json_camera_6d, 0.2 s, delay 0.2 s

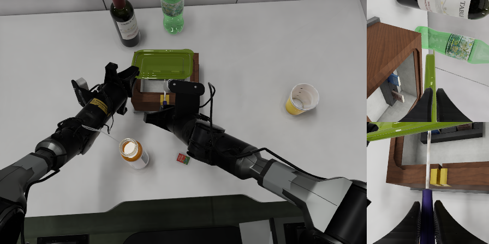R -41 -28 761, -38 -29 88, 91 5 42, 12. L -122 -120 771, 43 -69 58, -2 -65 -76, 3. Camera 862, 0 -26 -97
{"right": {"position": [-0.041, -0.028, 0.761], "rotation": [0.165, -0.956, -0.242, 0.908, 0.052, 0.416], "gripper": 0.012}, "left": {"position": [-0.122, -0.120, 0.771], "rotation": [-0.903, -0.316, 0.290, -0.016, -0.650, -0.760], "gripper": 0.003}}

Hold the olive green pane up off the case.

{"right": {"position": [0.048, -0.042, 0.759], "rotation": [0.118, -0.945, -0.304, 0.958, 0.027, 0.287], "gripper": 0.000}, "left": {"position": [-0.165, -0.158, 0.667], "rotation": [-0.936, -0.246, 0.251, -0.090, -0.522, -0.848], "gripper": 0.000}}
